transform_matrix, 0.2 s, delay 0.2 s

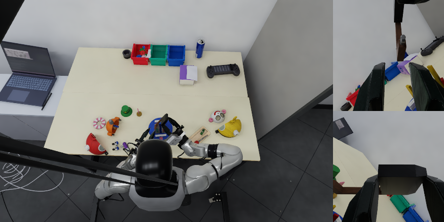R 273 -20 221, 68 69 23, 39 -61 69, 41. L 255 55 145, 77 -52 37, -26 -78 -57, 24. Camera -110 -47 1058, 47 3 -88, 2 -100 -2
right matrix: -0.619 0.390 0.682 0.273 0.379 -0.612 0.694 -0.020 0.688 0.688 0.231 0.221; gripper: 0.041
left matrix: -0.583 -0.258 0.770 0.255 -0.341 -0.783 -0.520 0.055 0.738 -0.566 0.369 0.145; gripper: 0.024

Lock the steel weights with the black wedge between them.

right matrix: -0.623 0.393 0.676 0.271 0.366 -0.617 0.697 -0.019 0.691 0.682 0.241 0.221; gripper: 0.000
left matrix: -0.579 -0.259 0.773 0.260 -0.340 -0.785 -0.518 0.052 0.741 -0.563 0.366 0.145; gripper: 0.023
